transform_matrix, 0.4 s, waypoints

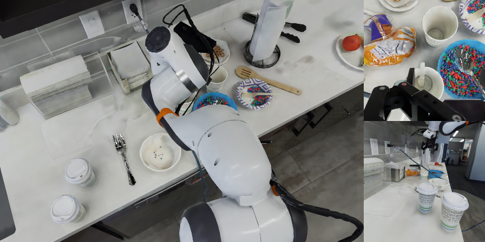R 767 39 236, 36 -31 -88, -65 -76 1, 88. Camera 169 91 1052, 45 0 -89, -1 -100 0
matrix: 0.674 -0.647 0.356 0.767 -0.567 -0.762 -0.313 0.039 0.474 0.009 -0.881 0.236; gripper: 0.088

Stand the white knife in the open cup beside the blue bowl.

matrix: 0.675 -0.642 0.364 0.768 -0.566 -0.766 -0.305 0.041 0.474 0.000 -0.880 0.235
